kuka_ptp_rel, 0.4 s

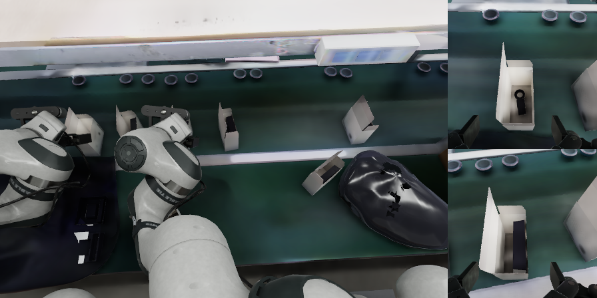R joints -83 -54 125 -106 20 154 55, 544 162 119, 56 -12 -82, -19 -98 1, 89. L joints -107 -25 122 -145 -31 195 56, 554 488 129, 58 1 -82, 1 -100 0, 89. Camera 121 39 852, 45 -3 -89, -6 -100 0

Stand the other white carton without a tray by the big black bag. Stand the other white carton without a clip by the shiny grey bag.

R: PTP_REL {A1 -2.01, A2 -1.40, A3 1.36, A4 1.36, A5 0.72, A6 0.83, A7 -0.61}
R: GRIP(89.1)
L: PTP_REL {A1 -3.29, A2 -2.62, A3 2.81, A4 1.94, A5 -0.20, A6 1.25, A7 0.86}
